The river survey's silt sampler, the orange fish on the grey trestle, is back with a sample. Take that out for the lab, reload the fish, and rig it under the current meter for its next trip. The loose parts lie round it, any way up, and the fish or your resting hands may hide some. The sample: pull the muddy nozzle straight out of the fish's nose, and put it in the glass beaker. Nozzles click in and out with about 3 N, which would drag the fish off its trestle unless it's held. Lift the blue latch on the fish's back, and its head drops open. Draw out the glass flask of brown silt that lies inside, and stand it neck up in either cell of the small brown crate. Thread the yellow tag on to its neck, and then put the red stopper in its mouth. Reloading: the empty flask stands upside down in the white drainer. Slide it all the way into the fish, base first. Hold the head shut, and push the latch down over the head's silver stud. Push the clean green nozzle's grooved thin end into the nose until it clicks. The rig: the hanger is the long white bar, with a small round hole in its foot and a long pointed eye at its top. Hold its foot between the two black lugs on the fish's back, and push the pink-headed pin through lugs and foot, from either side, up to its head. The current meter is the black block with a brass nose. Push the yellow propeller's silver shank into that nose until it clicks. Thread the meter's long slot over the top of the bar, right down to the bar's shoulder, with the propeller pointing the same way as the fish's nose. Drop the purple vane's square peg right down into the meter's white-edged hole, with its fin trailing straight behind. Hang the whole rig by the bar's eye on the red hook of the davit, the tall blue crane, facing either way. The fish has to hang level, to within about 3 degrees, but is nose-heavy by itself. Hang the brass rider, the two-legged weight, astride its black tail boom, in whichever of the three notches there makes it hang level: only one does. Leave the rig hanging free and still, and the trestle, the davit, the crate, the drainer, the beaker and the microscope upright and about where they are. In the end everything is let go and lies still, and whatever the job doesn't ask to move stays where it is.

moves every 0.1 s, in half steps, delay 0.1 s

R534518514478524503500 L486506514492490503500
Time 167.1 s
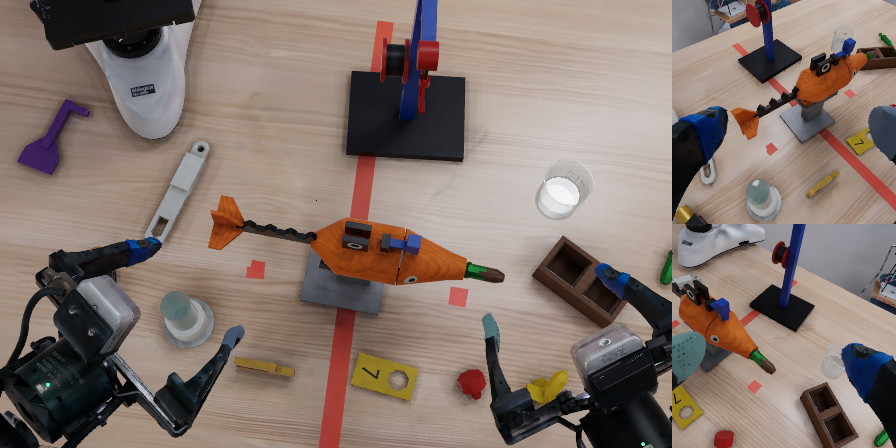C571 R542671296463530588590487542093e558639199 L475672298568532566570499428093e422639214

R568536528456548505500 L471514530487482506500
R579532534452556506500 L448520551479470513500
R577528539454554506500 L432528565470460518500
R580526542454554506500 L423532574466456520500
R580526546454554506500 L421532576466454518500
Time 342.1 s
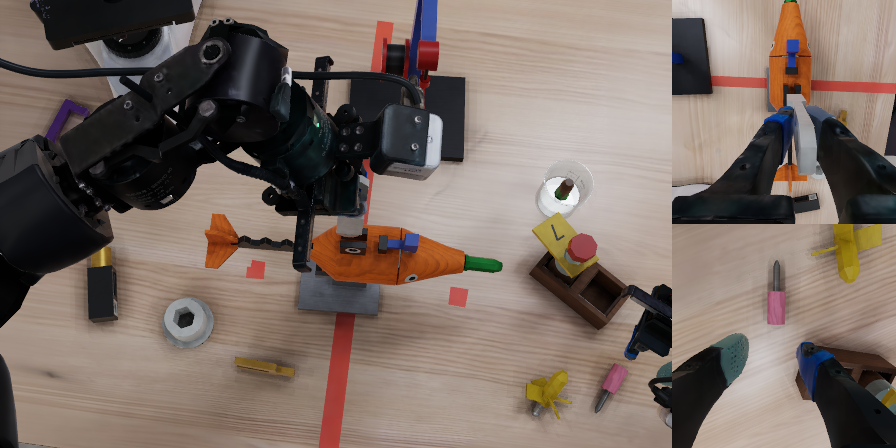C571 R574711286473596491415481550035e578629250 L506669312539592495491498400006e440633289

hold
hold
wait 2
R496520497 L500506498502500498494
R493536493 L502512498
R489536489 L503512494500502496494
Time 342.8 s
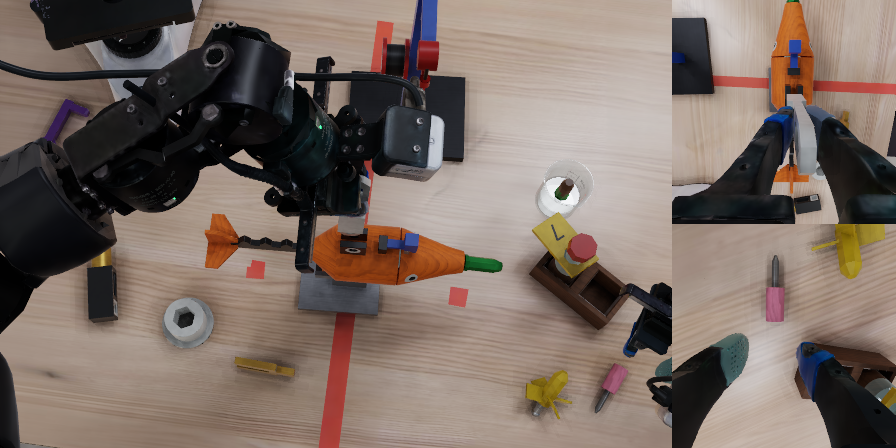C571 R574713287473596493415480549035e578630250 L507670312539592495492499400006e440634289

R489532489 L501510496e485480506
R491528491 L500510498e483472510
R493524493 L494508503
R493520493 L498506502
R495512495 L498504500
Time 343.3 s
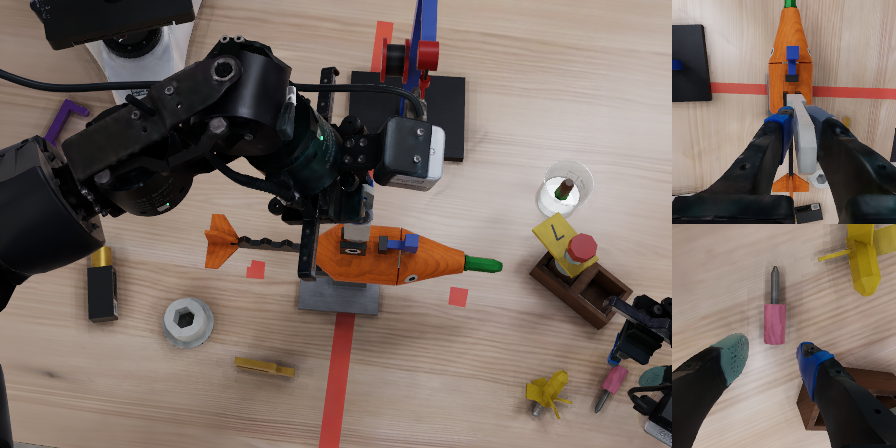C571 R572720286473596492415480550035e574634253 L507672311541591495491499400006e438631289

R495512495 L498504500e491482505
R497514494 L500506498e493482507
R495516493 L498506500
R493516493 L498506500
R495510495 L500504500
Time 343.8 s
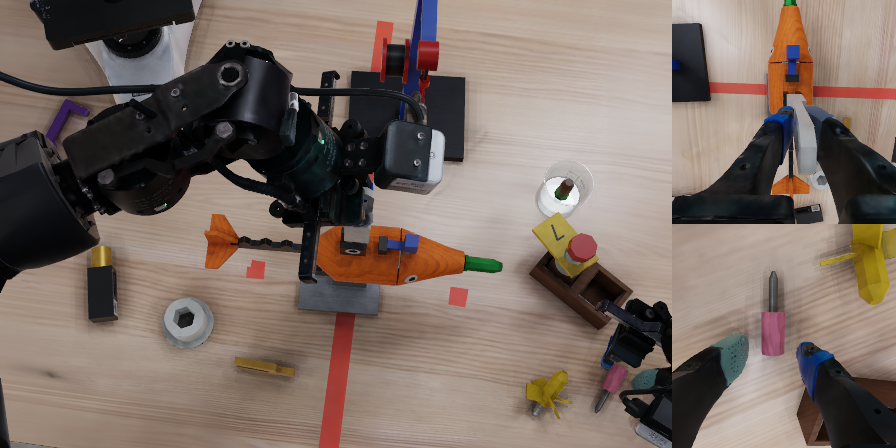C571 R571723286473596492415480550035e573636254 L508673311541591495491499400006e437630290

R498504496
R500502496
R500502496
R501502496
R501502496
R500502496
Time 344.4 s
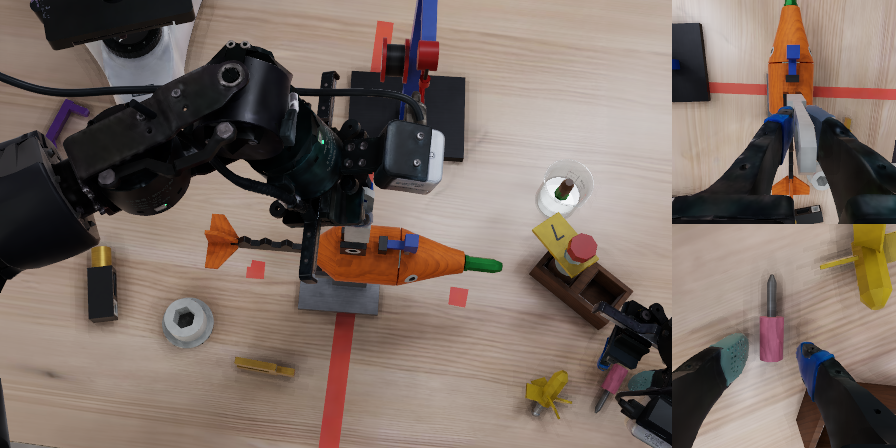C571 R571723286473596492415480550035e572636254 L508674311541591495491499400006e437630290

hold
hold
hold
hold
R500500500500498498490 L496506500
R500500500500498498490 L494510503
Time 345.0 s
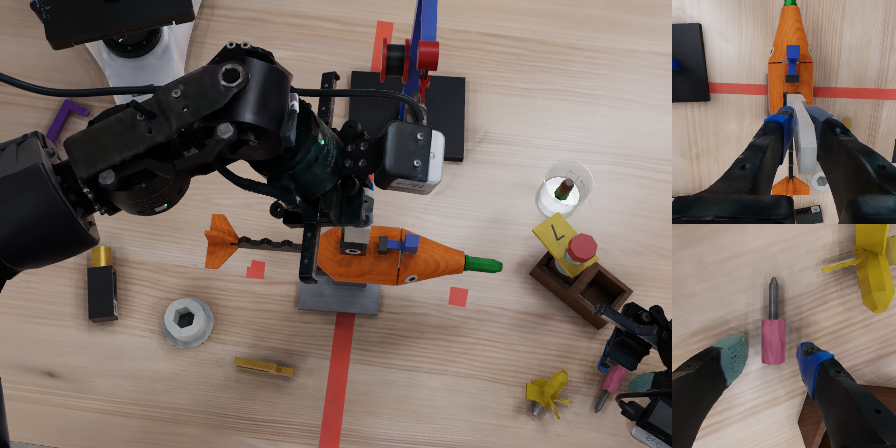C571 R571723285473596491415481549031e572636254 L508674311541591495491499400006e437630290

R500498502500500500495 L494510501
R502498502500500500489 L494510501
R502500502500500500490 L496512499
R500500500500500500478 L496510499
R500500500500500500483 L498504498
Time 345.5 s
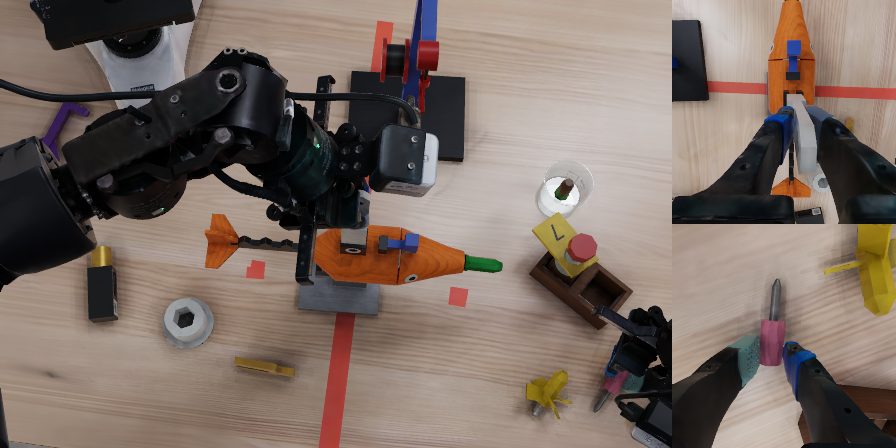C571 R571724285473596491415481549015e572636254 L507676311541591495491499400006e437630289

R500500500500500500485
R502500500500500500485
R500500500500500500485
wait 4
R502484502
R502468504
R502446502502502500490
R504432503
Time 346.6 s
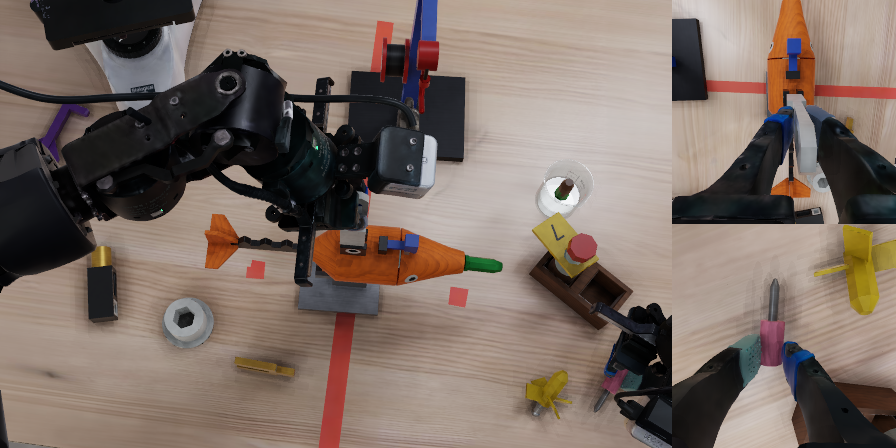C571 R570720285473596491415481549015e574634252 L507676311541591495491499400006e437631289

R484420504503528510490
R463416509504554518490
R450418506502564520490
R447424497499568520490
R439444496487568526490
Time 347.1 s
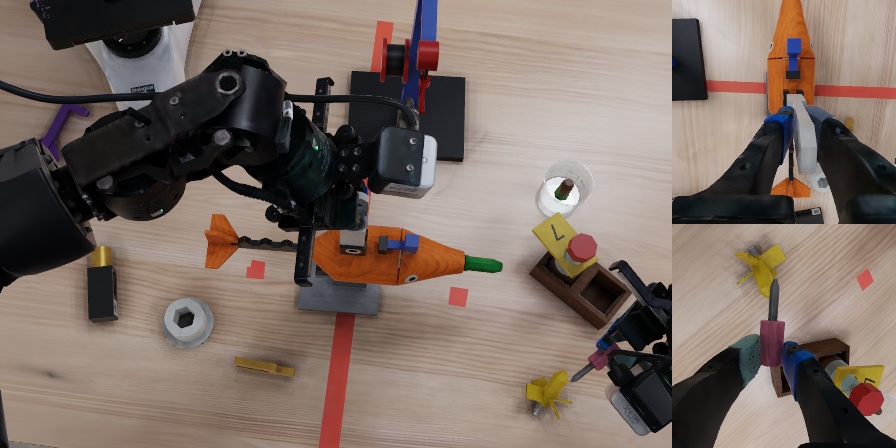C571 R559698289459591509449469580015e583624241 L507676311541591495491499400006e437631289

R436466490475566529490
R430486491470562532490
R420494490466560536490
R424500491464560535490
R421496494466560534490
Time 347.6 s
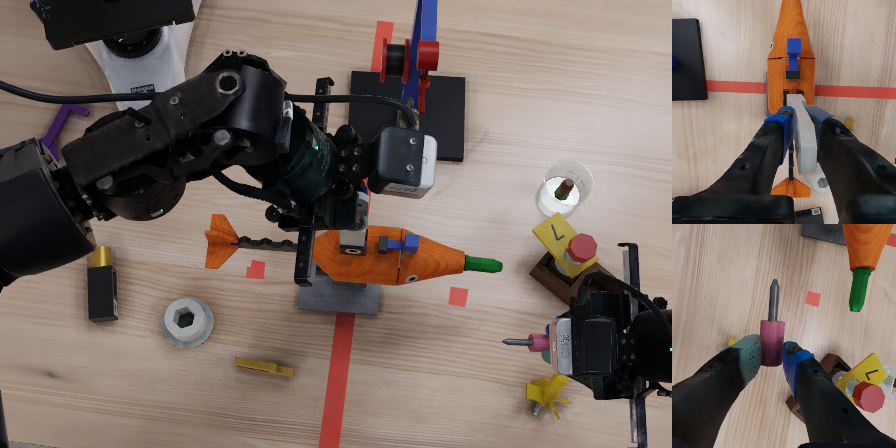C571 R543693289441579518513488598015e584623235 L507676311541591495491499400006e437631289

R423496498466560534490
R423496496466560536490
R423496498466560536490
R423496494466560536490
R423494494466560536490
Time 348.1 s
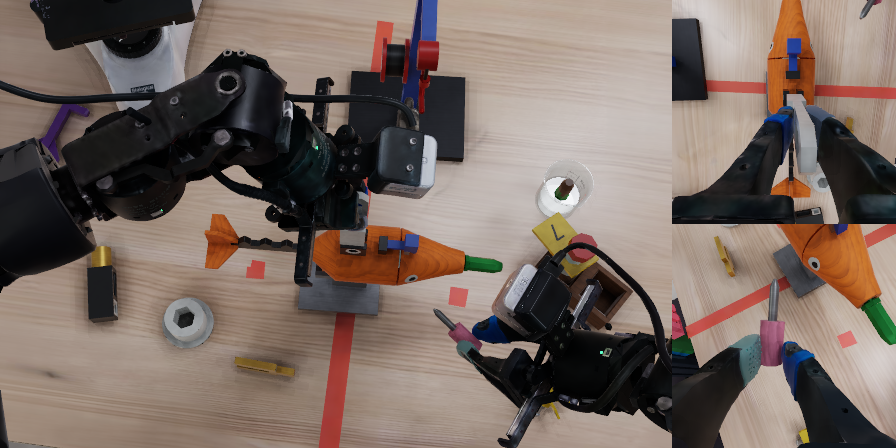C571 R527692290433568532560523577015e582627234 L507676311541591495491499400006e437631289

R421494494466560536490
R424494501462558537490
R424494507459556539490
R434494522458550537490
R441494528460544535490
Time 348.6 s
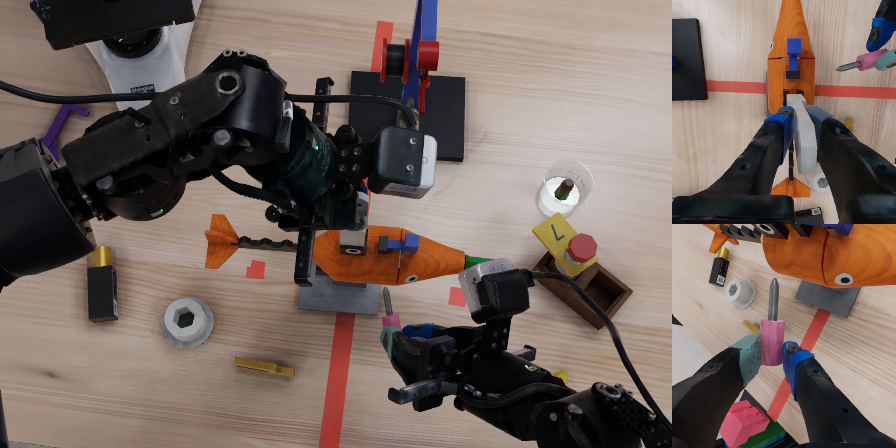C571 R510693292436561547574565517015e576637231 L507676311541591495491499400006e437631289

R457492530471534526490e450554486
R468494522478524521490e449550476
R483500510488516514490
R492502499495506505490
hold
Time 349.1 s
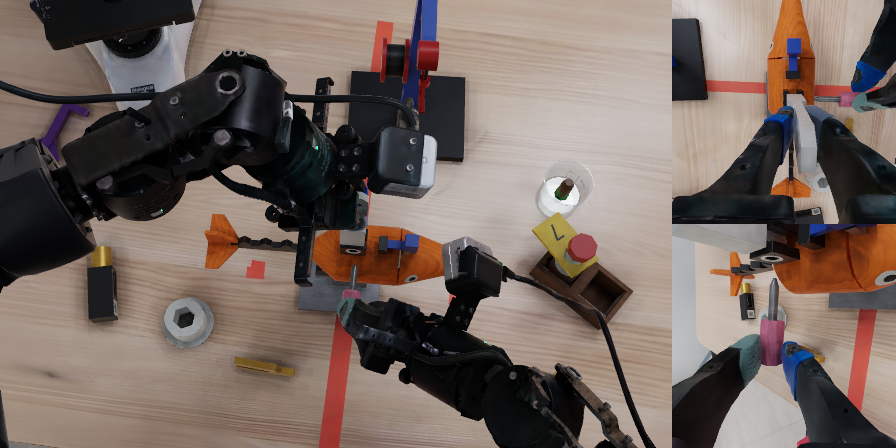C571 R504692296436560549565575493015e568646229 L507676311541591495491499400006e437631289

hold
hold
hold
hold
hold
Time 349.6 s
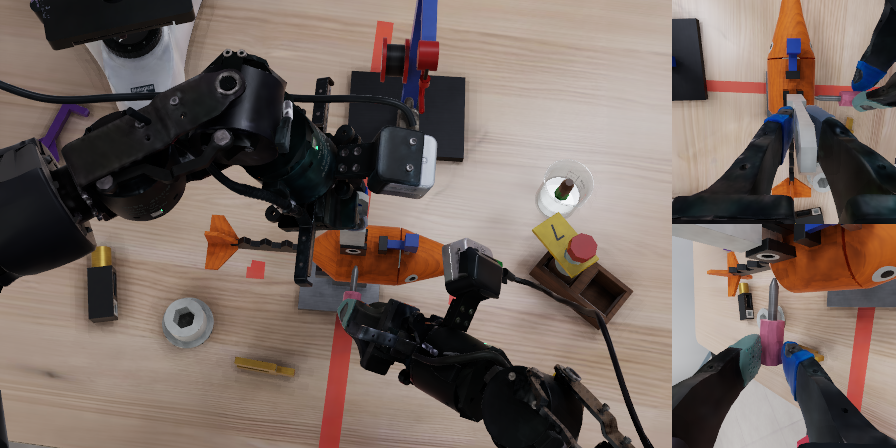C571 R504692297437560549566575493015e568646229 L507676311541591495491499400006e437631289

R499500506500498502490
R497498510502496502490
R496496517504496501490
R496492517506496501490e477518491
R497496510e478516487
R496498502
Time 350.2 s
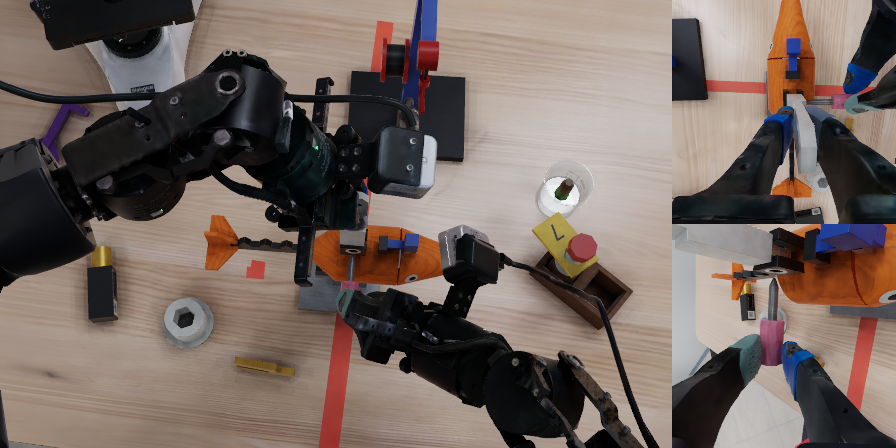C571 R504691300435558549565576497015e566648229 L507676311541591495491499400006e437631289

R498502496
hold
hold
hold
hold
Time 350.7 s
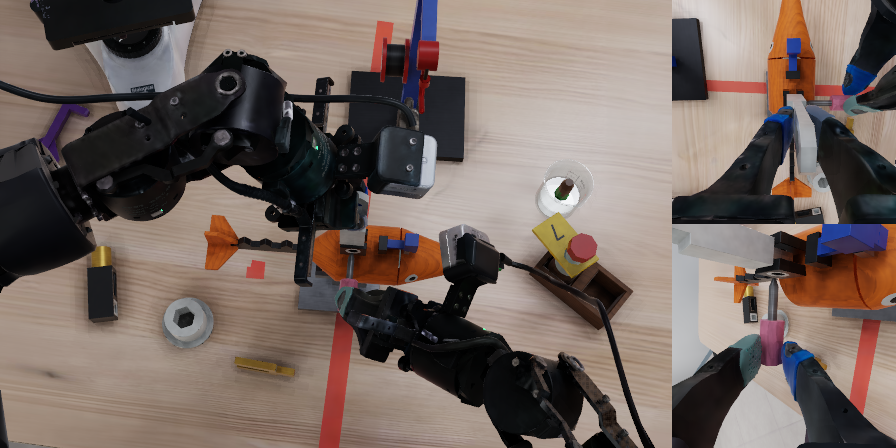C571 R503691299435558549565576496015e564649228 L507676311541591495491499400006e437631289

R500500502
R501500506
R501498510
R500498514e473518491
R498498518e465522490
R499496520
R498498516
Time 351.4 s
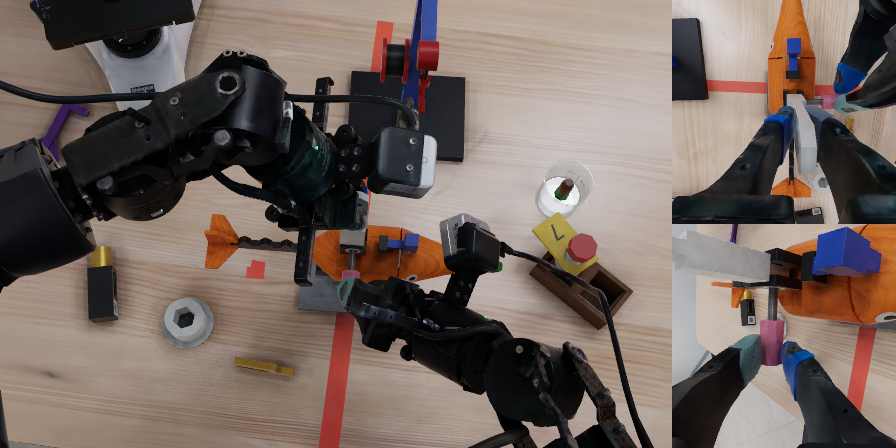C571 R504691302435559548565576496015e560651228 L507676311541591496491499400006e437631289

R498498518
R498498512e471516498
R500498512e467518494
R498498514
R498498512
